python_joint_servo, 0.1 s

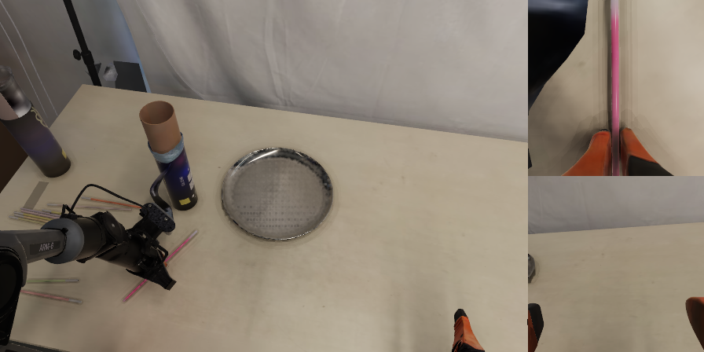R joints 0 0 -1 3 23 2, 174 -284 185, 97 5 -25, 4 -100 -5, 100. L joints 5 90 -25 -34 22 66, 233 284 15, 23 -14 -96, -49 -87 1, 3. Camera -24 16 725, 59 11 -80, 19 -98 0
right.servo_j([-0.004, -0.005, -0.017, 0.045, 0.409, 0.033])
right.gripper.move(0.100)
left.servo_j([0.085, 1.579, -0.440, -0.591, 0.377, 1.150])
left.gripper.move(0.003)

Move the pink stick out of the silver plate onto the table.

left.servo_j([0.093, 1.587, -0.432, -0.606, 0.358, 1.162])
left.gripper.move(0.000)
